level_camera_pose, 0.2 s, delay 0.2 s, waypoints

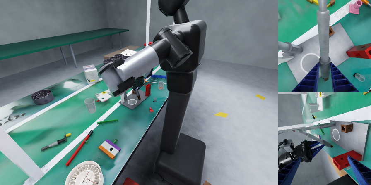R 44 474 991, -57 38 -73, 29 92 26, 103. L -21 527 822, -11 85 52, 92 -12 38, 26. Camera 644, 0 56 83, 100 0 0
R511618498443538427529592526103 L495632455489585552592488538026

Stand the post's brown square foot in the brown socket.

R511618498442539428529592526103 L492627467483567572596494529000
